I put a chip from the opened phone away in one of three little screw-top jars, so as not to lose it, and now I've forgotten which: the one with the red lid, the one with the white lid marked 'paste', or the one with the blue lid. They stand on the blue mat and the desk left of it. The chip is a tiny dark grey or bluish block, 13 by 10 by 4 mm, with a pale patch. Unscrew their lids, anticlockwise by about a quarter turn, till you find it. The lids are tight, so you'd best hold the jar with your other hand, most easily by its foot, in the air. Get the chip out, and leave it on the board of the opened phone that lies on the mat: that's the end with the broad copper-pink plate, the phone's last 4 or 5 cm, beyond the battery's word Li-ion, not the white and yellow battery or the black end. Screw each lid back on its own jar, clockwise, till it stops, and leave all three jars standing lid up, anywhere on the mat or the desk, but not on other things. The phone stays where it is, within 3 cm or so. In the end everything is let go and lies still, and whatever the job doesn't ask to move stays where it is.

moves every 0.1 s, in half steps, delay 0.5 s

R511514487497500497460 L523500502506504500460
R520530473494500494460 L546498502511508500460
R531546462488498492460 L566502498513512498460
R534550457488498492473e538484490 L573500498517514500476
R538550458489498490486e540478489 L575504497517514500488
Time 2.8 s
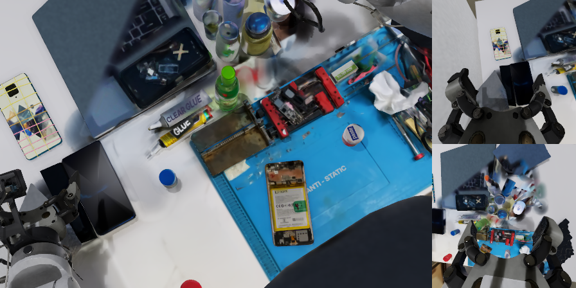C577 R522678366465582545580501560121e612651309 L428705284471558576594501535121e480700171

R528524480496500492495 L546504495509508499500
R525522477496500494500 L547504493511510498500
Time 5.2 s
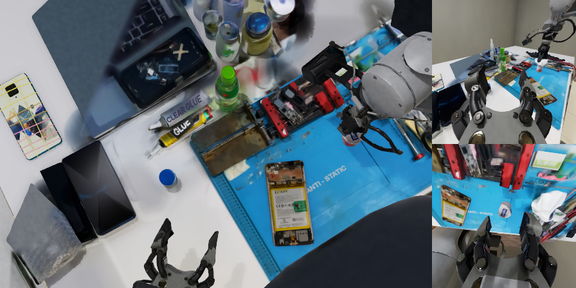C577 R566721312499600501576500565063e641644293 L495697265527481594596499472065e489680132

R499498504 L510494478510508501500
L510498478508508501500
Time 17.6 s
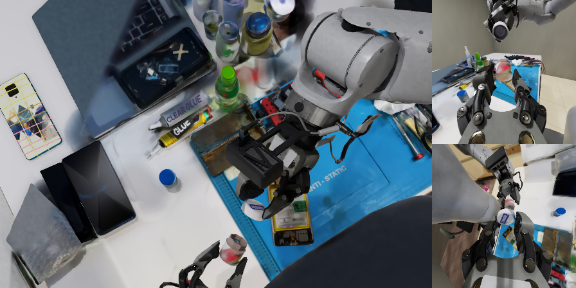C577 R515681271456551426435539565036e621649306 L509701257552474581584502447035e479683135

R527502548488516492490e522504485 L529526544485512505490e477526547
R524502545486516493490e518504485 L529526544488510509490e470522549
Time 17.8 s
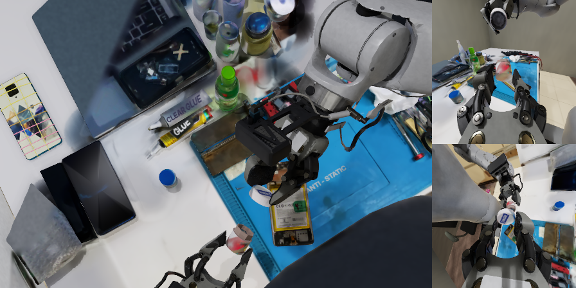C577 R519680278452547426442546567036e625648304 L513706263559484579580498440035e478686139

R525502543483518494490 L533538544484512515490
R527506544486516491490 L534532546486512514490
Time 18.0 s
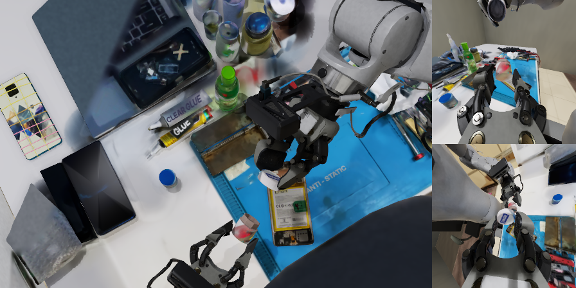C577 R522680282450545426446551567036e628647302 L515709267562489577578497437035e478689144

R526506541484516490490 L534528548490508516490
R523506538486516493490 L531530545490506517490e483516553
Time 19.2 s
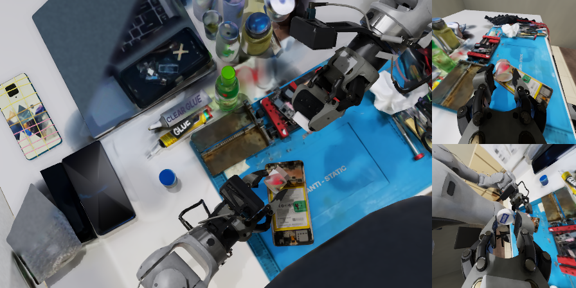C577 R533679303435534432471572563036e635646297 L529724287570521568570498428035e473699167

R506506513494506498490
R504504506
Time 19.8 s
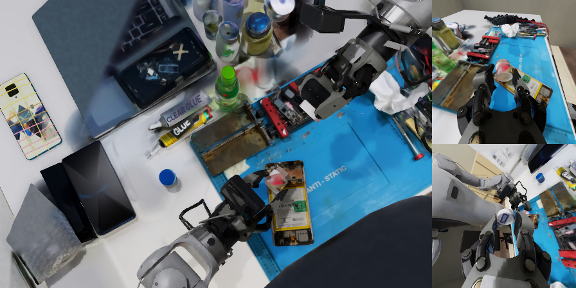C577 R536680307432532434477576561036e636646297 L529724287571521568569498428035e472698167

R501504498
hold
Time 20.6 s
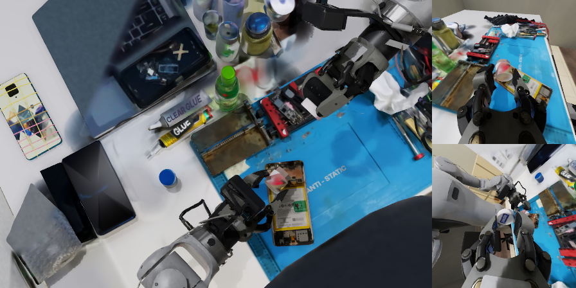C577 R536681307432532434477577560036e636646296 L529724287571521568569498428035e471698167

L504512506484508522490
L504504506491506514490e487502523
L504502506491504514490e487502525
L504512501483506524490
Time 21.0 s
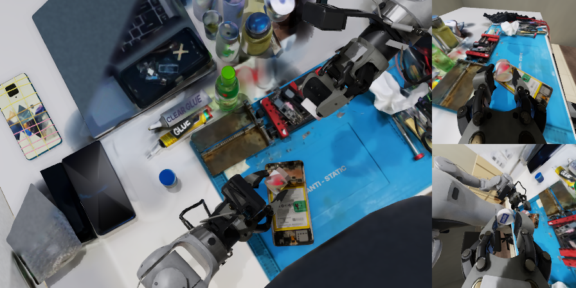C577 R536681307432532434477577560036e636646296 L529726287570525567569498428035e471699168

L506502506482508526490
L509492510485508524490
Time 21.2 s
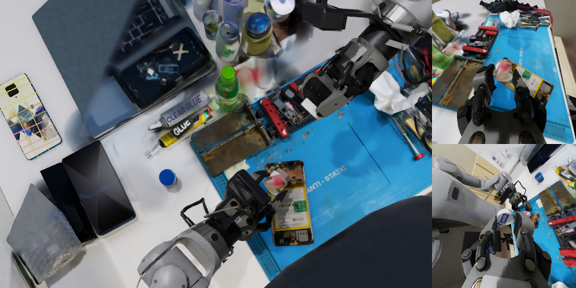C577 R536681307432532434477577560036e636646296 L529728287569537562567499426035e471699170

L507490509485508524490
L507488509485508524490
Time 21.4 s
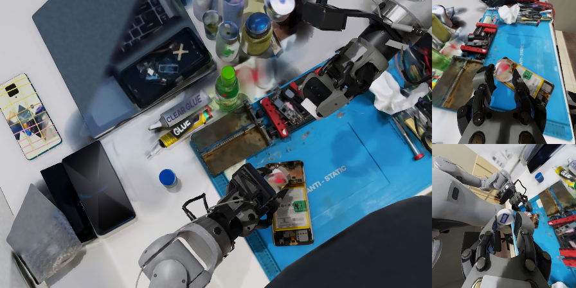C577 R536680307432532434477577560036e636646296 L529729287568542560566499425035e470699173

L507490511484508526490
L509490510484508526490e504494573
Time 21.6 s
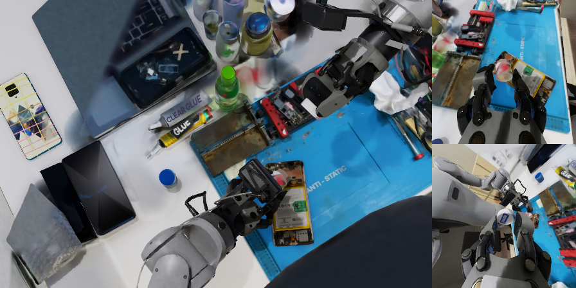C577 R536680307432532434477577560036e636646296 L529730287565553554564500423035e470700177

L508492507491506514490e498494546
L504496506
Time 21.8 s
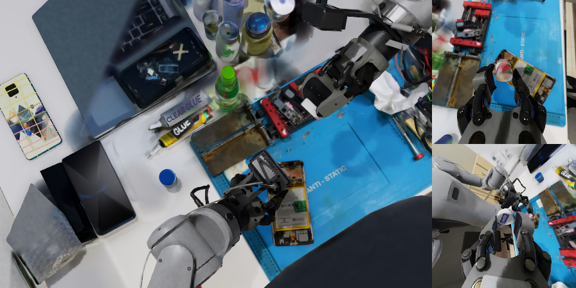C577 R536680307432532434477577560036e636646296 L530730288561563548562501421035e471700182

hold
hold
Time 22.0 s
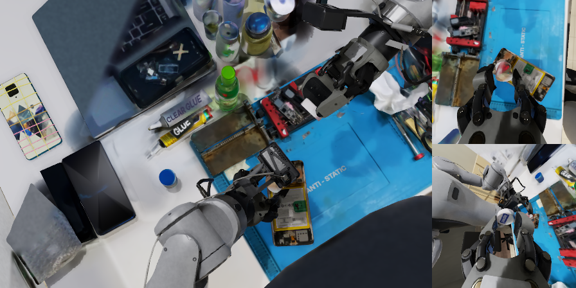C577 R536680307432532434477577560036e636646296 L530729288555572543560502420035e472700188

hold
hold
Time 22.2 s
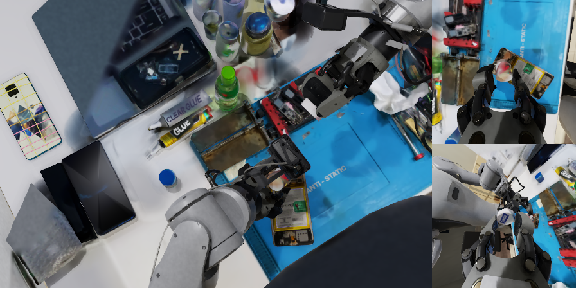C577 R536680307432532434477577560036e636646296 L531728289552576539558502418035e472700193

hold
hold
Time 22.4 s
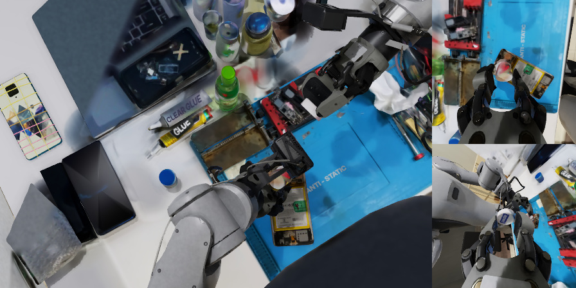C577 R536680307432532434477577560036e636646296 L531729289552576538557502418035e472699194

L497478501501498492490
L497458503502496484490
L494442504504494478490
L492434504504494476490
L492440504504494478490e477496492
L490440505504492472490e475496487
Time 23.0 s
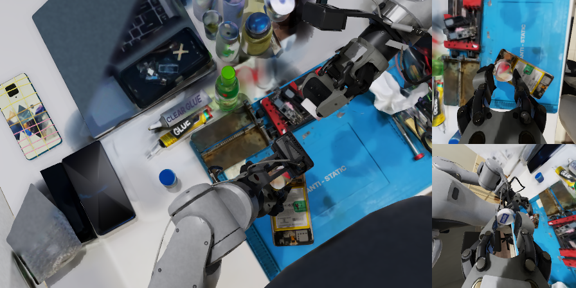C577 R536681307432532434477577560036e636646296 L531727289554575538558501418035e472699194

L489432507505492468490
L490458503503494480490
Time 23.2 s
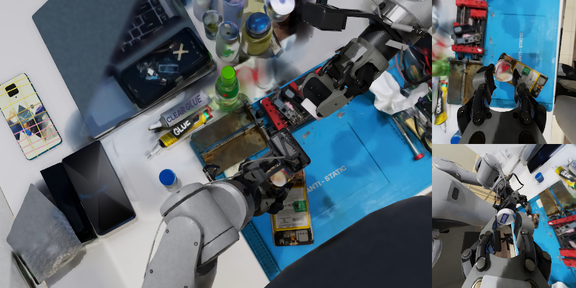C577 R536681307432532434477577560036e636646296 L531721290559570540559497419035e472700193

L492470504504494478490
L494466504504492465490
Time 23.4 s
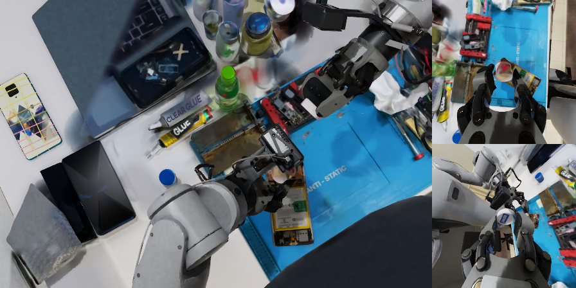C577 R536681307432532434477577560036e636646296 L531714290564564542560492421035e470699192

L490466505505490463490
L488472504503490463490
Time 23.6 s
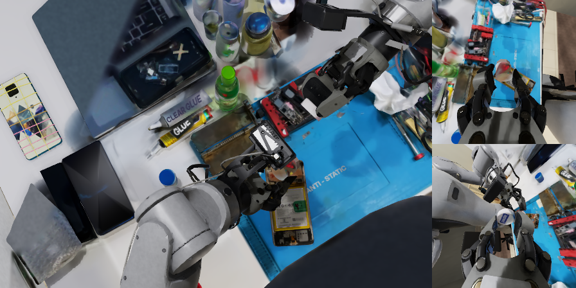C577 R536681307432532434477577560036e636646296 L530708291569557544561488421035e469699191

L490470505503492463490
L489470507503492463490
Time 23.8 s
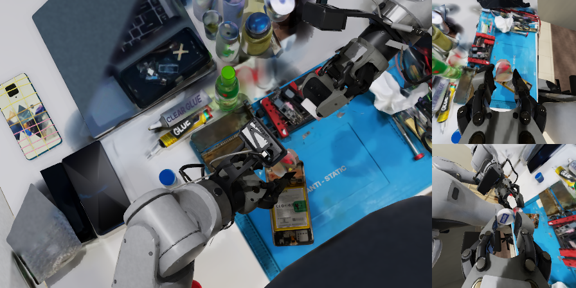C577 R536681307432532434477577560036e636646296 L530703292573549547561483422035e469699189

L492470506504492465490
L492478504504492472490
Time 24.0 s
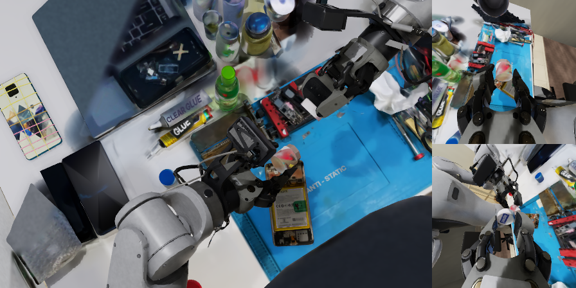C577 R536681307432532434477577560036e636646296 L529699292578537551561477424035e470700187

L495482502502494475490
L497490501501496485490
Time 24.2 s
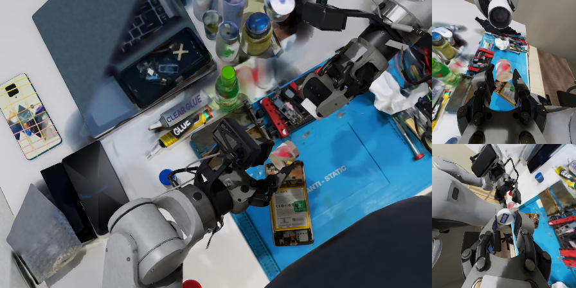C577 R536681307432532434477577560036e636646296 L528695293581526553559469425035e472700184

R500500500497500501490 L497494501500498489490e492498493
R500502500495500502490e499492504 L497488501501498485490e489498494
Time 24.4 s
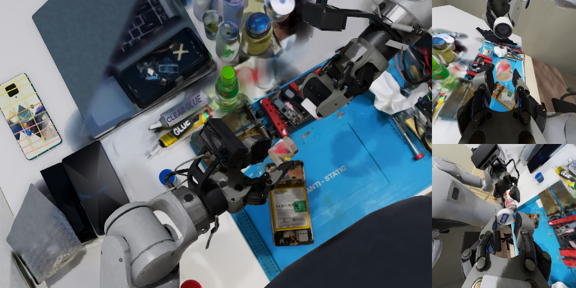C577 R536681307432532434477577560036e636646296 L527692294582517555557465426035e474701182

R500504500494502504490e497494503 L497490503501496485490
R497498503494502504490 L497488501501496485490
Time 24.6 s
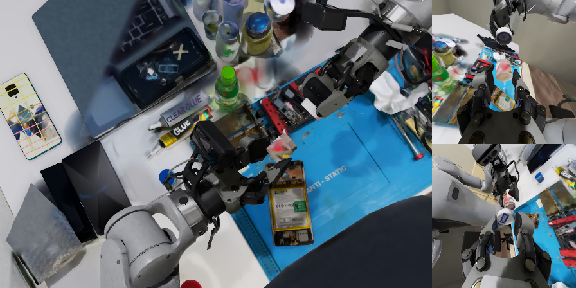C577 R536681307432532434477577560036e636646296 L527689294581506558555460427035e476701181

R497498501494502506490 L497488501501496485490
L497492501501498490490
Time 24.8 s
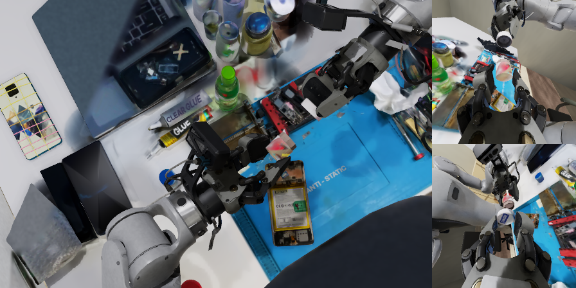C577 R536680307432531434477577560036e636645296 L526688294581502559554457427035e476701180

Le490498499
Le488498498
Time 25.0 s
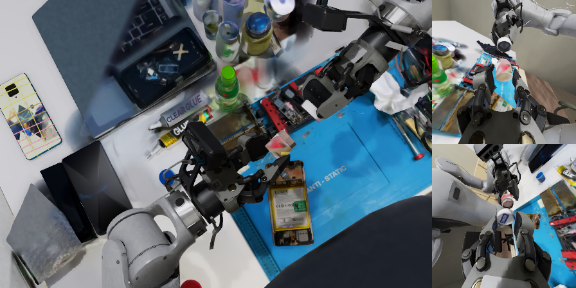C577 R536681307431529433476578558036e636645297 L526687295580498560553455428035e476701179

hold
hold
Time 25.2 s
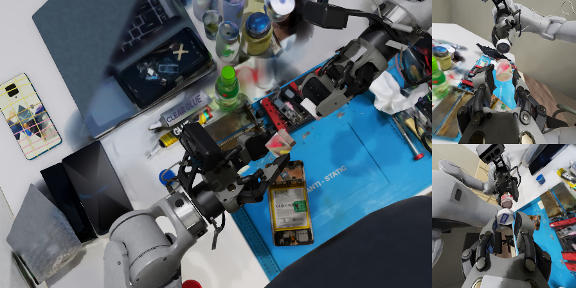C577 R536681307430527433475578557036e636645297 L526686295579494560551453428035e477701179

hold
hold
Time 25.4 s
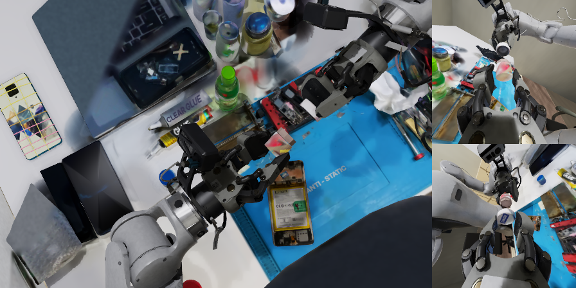C577 R536681307430526433475578557036e636645297 L526685295579492561550452428035e477701179

hold
hold
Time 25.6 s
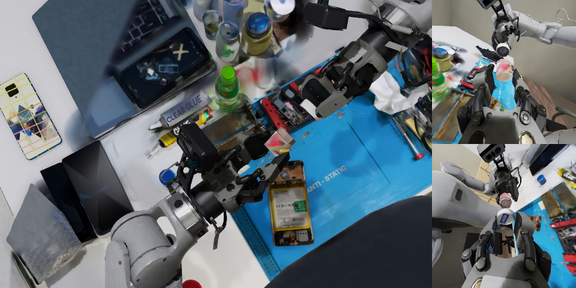C577 R536681307430526433475579556036e636645297 L526685295579492561550452428035e476701179

hold
R481508483
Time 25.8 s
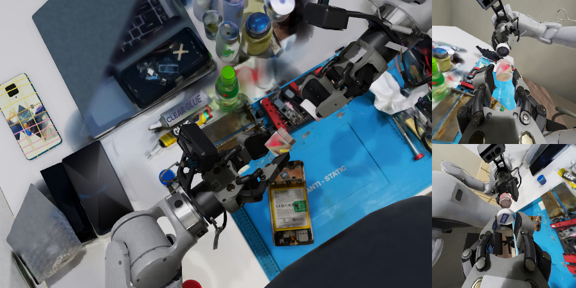C577 R536681307430526433475579556036e636645297 L526685295579492561550452428035e476701179

R467512467
R474512465
R480512472
R479512476
R482510474
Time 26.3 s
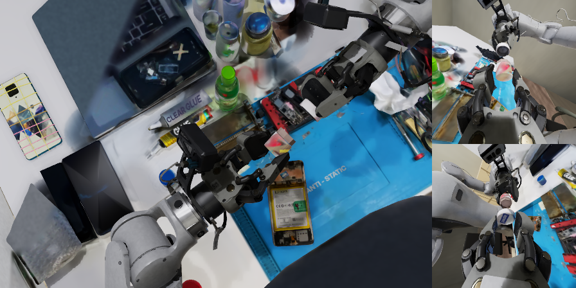C577 R534681306429526434475578557036e636646297 L526685295579492561550452428035e476701179

R489508483
R490506486
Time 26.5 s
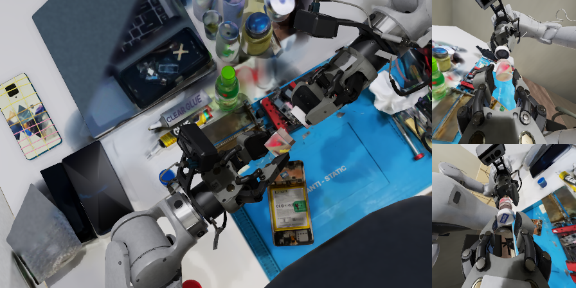C577 R531682303430525434475578557036e636646297 L526685295579492561550452428035e476701179

R490504488
R490504488
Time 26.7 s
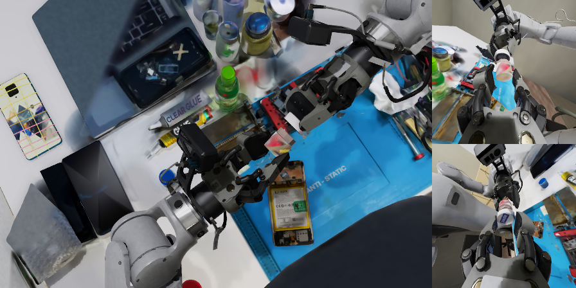C577 R530683301429525434475578557036e635646297 L526685295579492561550452428035e476701179

R494502494481506483490
R498500495462512465490
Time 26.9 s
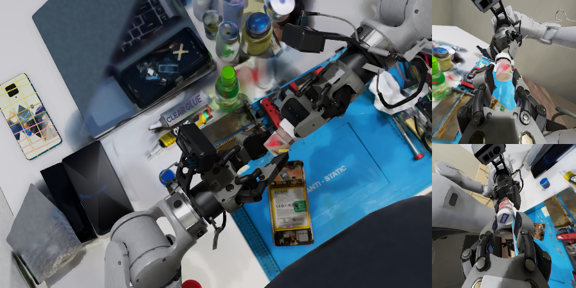C577 R528684299430526433475578557036e635647298 L525685295579492561550452428035e476701179

R498500495444518448490 L504500499
R498500495432524435490
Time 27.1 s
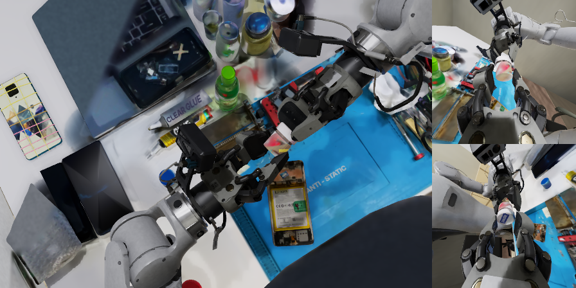C577 R527684298430526433475578557036e634647298 L525685295579492561550452428035e476701179

R498500495431524433490 L504498499
R498498493430524435490 L505496498
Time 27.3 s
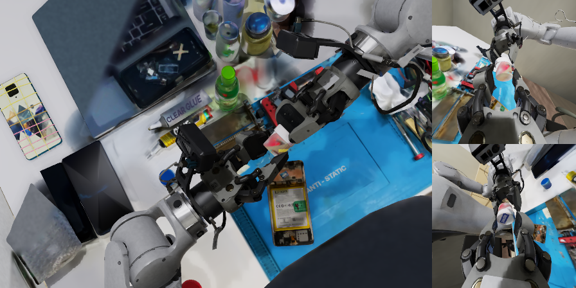C577 R526685298430526434481583552036e634647298 L525685295579492561551452428035e476701179

R498498493430524435490 L505496498
R500500494428524434490 L504496499
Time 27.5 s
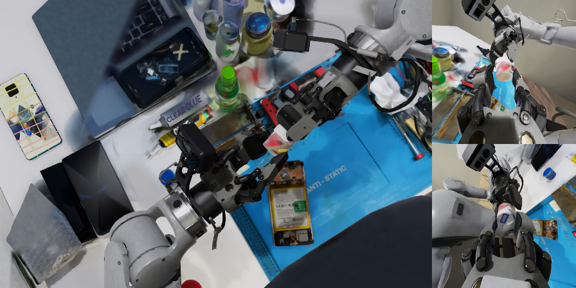C577 R526685298430526434502594534036e634647298 L525686295579492561551452428035e476701179

R499500496446518449490 L503496499
R498500495462512463490 L503496499
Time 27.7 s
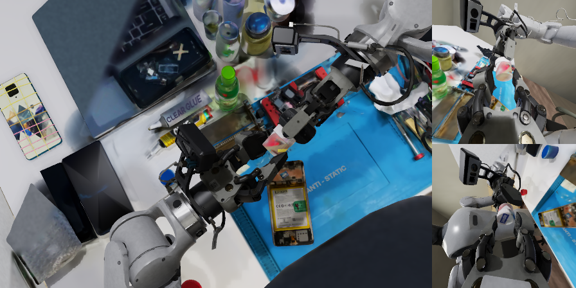C577 R526685298430526434529595506036e634646298 L525686295579492561551452428035e476701179

R503498499481506483490e503506497 L503496499
R508496501 L503496499
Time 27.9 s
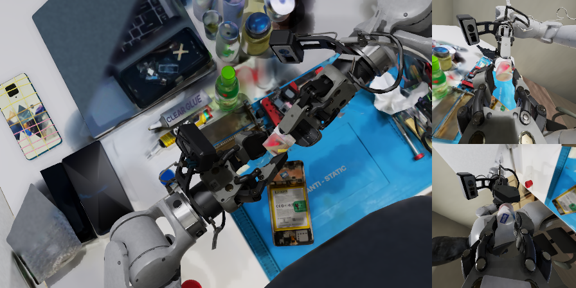C577 R527685298430526434551583478036e634645299 L525686295579493561551452428035e476701179

R511496504
R508498507
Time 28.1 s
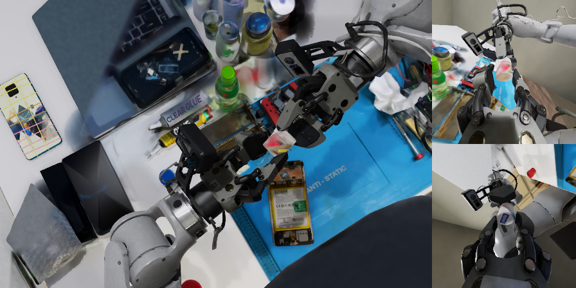C577 R527685297430526434564564457036e634645299 L525686295579492561551452428035e476701179

R504500506
R502500505 L496502501
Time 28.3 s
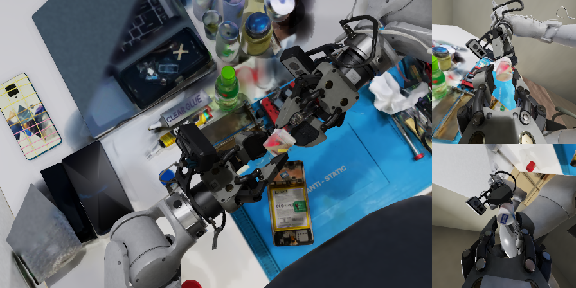C577 R527685298430526434567555451036e634645299 L525686295579492561550452428035e476701179

R502502507 L496502501
R502502507 L496502501
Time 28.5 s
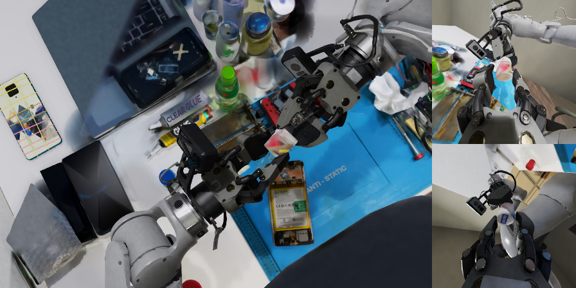C577 R527684297430525433567555451036e634646298 L526685295579492560550452428035e476701179

R502500505 L496502501
R504500506 L496502501
